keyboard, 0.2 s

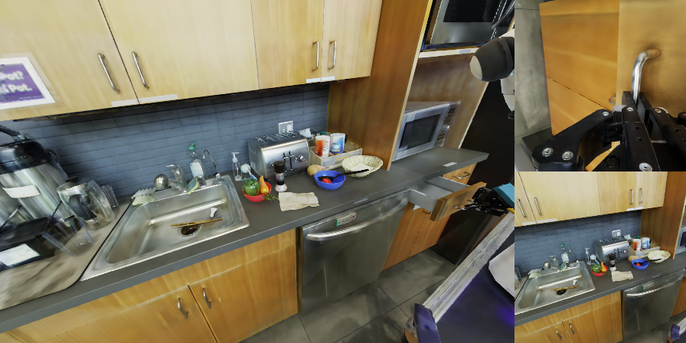R 876 551 574, -21 77 61, -22 -64 73, 8. Camera 600, -5 43 90, 99 12 0

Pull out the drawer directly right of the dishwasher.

> d14 s41 k3 l1 x8
